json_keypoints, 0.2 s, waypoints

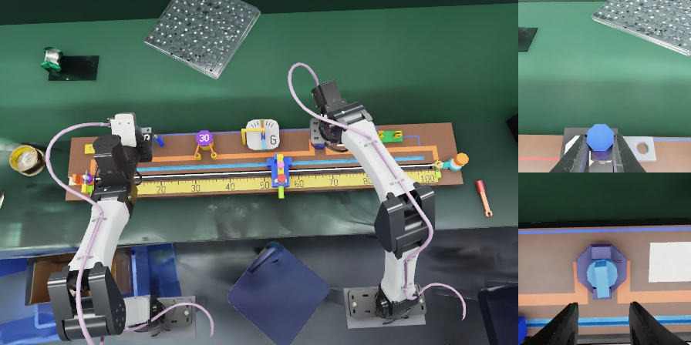R 454 -175 112, 25 -2 -97, -2 -100 1, 32. L 464 331 178, 86 0 -51, 0 -100 -1, 13. Camera 81 24 1084, 27 -1 -96, -5 -100 0
{"right": {"points": [424.9, -173.3, 228.5, 455.0, -149.5, 111.9, 453.9, -201.1, 112.5]}, "left": {"points": [360.7, 330.3, 239.3, 463.5, 313.9, 177.4, 463.6, 347.2, 177.7]}}

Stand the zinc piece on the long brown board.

{"right": {"points": [424.9, -173.3, 228.5, 455.0, -149.2, 112.0, 453.9, -201.4, 112.6]}, "left": {"points": [364.7, 328.2, 232.9, 469.4, 317.7, 174.4, 469.4, 337.7, 174.3]}}
